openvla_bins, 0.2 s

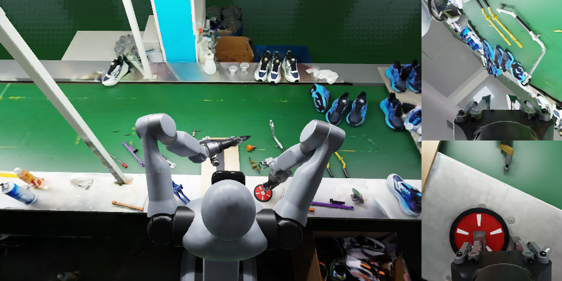R 334 289 1374, 1 56 83, 91 -34 22, 43. L 196 -20 1265, 88 -29 38, -41 -3 91, 29. Camera 1330, -1 -54 -84

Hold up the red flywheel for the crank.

128 122 122 128 128 128 0 128 128 128 128 128 128 78
